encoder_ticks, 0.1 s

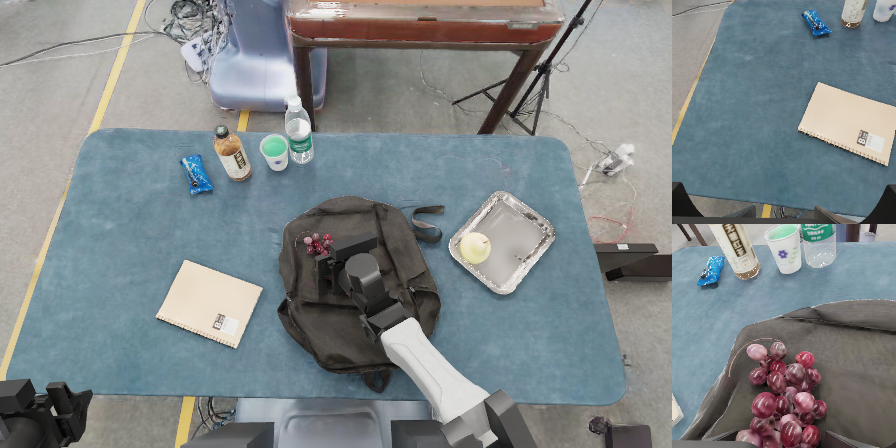R joints 27 108 62 12 -5 14, 430 -2 68, 71 46 -54, 38 -89 -25, 74. L joints 61 63 72 -67 36 49, 174 417 237, 72 9 -69, 6 -100 -7, 50. Camera 206 -7 878, 38 -1 -92, -2 -100 0
2360,3272,2758,2188,1994,2204,74,2747,2768,2869,1284,2452,2603,50

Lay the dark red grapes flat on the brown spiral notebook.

2359,3302,2783,2191,1987,2203,74,2747,2768,2869,1284,2452,2603,50
